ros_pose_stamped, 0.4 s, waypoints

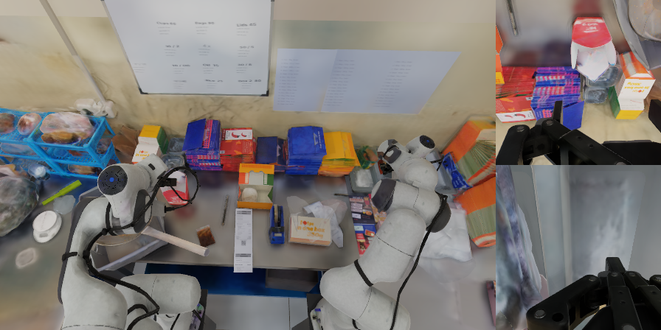R 676 -660 17, 19 6 -98, 0 100 6, 1. L 352 364 398, 51 3 -86, -1 100 3, 88. Camera -141 23 1230, 57 3 -82, 4 -100 -1
right_pose: {position: {x: 0.6764, y: -0.6605, z: 0.0173}, orientation: {x: 0.003, y: 0.995, z: 0.030, w: 0.095}}
right_gripper: {position: 0.0005}
left_pose: {position: {x: 0.3520, y: 0.3636, z: 0.3978}, orientation: {x: 0.000, y: 0.965, z: 0.014, w: 0.263}}
left_gripper: {position: 0.0884}

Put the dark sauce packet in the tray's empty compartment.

right_pose: {position: {x: 0.6808, y: -0.6565, z: 0.0085}, orientation: {x: -0.001, y: 0.994, z: 0.035, w: 0.104}}
right_gripper: {position: 0.0000}
